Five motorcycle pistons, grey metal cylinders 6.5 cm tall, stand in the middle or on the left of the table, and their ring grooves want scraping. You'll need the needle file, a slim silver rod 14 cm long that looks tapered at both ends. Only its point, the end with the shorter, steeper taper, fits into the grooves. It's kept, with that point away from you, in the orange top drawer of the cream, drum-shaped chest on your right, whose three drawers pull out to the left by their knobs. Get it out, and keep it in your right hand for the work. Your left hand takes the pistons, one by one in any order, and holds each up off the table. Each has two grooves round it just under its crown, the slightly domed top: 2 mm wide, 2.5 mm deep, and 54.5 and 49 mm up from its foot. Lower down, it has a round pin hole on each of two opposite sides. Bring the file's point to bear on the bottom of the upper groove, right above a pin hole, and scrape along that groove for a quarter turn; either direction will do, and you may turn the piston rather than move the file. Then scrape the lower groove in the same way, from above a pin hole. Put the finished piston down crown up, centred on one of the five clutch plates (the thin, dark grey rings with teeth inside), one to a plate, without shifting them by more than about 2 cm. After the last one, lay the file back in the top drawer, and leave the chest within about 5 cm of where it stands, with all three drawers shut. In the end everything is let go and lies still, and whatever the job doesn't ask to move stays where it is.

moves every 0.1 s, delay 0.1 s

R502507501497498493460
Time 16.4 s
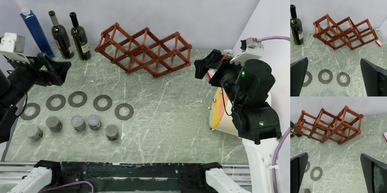C558 R555623359488518598595530507087 L436618355534506594592477468087

R505515501494495487460
R509528503488491475465
R513537504484488466491
R514542504481484459495
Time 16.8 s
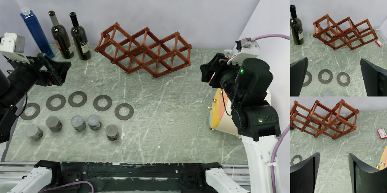C558 R556629360487527595598519508043 L436618355534506594592477468087

R516541502481481455500
R518539499482480453500
R520539498482479452500
R521537498482480451500
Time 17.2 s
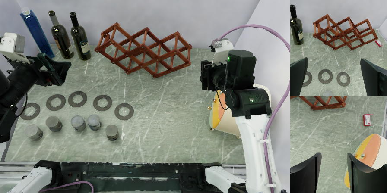C558 R560646363488554583596483524040 L436618355534506594592477468087

R523538500482480450500
R523542501480481449500
R526546501479482449500
R527544500479483451500
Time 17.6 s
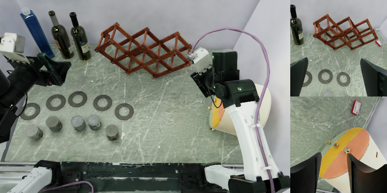C558 R564659364500571570574452548040 L436618355534506594592477468087

R527539501481484453500
R523527501486488462500
R519518502490490469500
R514505504496494480500
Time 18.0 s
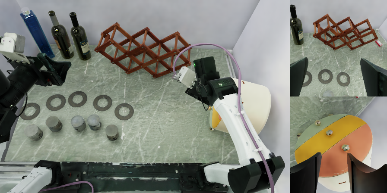C558 R569673363520580556543441569040 L436618355534506594592477468087

R509498504499497487500
R506495504501499492500
R503496503501499494500
R502496503501499495500
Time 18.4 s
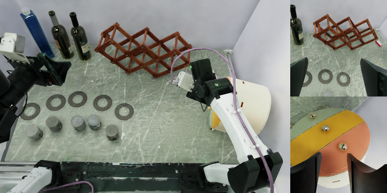C558 R572675363527579555533439572040 L436618355534506594592477468087

R502497502501500496500
R502498502
R502499501
hold
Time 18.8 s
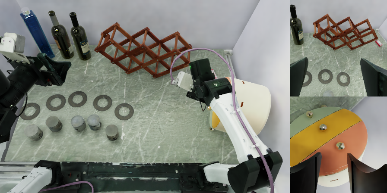C558 R572674364529578555531438572040 L436618355534506594592477468087

hold
hold
hold
R506506505
R513513510
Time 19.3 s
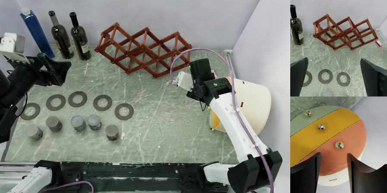C558 R572674364530578556531437572040 L436618355534506594592477468087

R520519515
R524523518499501501500
R520520519
R515516518501499503500
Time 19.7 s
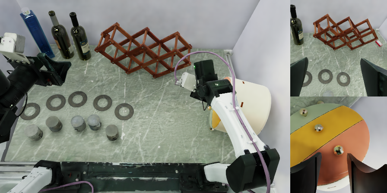C558 R578679367533578554531438572040 L436618355534506594592477468087

R510510513502498504500
R507506509502498504500
R505505506501498503500
R505504503501498503500
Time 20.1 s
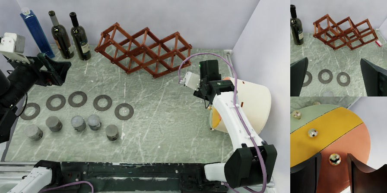C558 R582682370533577554531437571040 L436618355534506594592477468087

R503504502500498503500
R502504501500499503500
R500502501500499503500
R500502500501499503500
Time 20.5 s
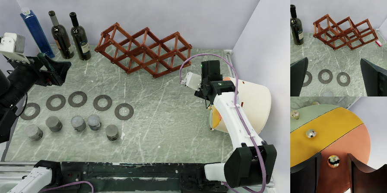C558 R583683371532577554530437572040 L436618355534506594592477468087

R500502500500499503500
R500502500500499503500
R500500500500500503500
hold
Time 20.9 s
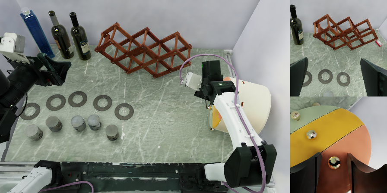C558 R583683371531578554530438572040 L436618355534506594592477468087

hold
hold
R500498500
R501498499
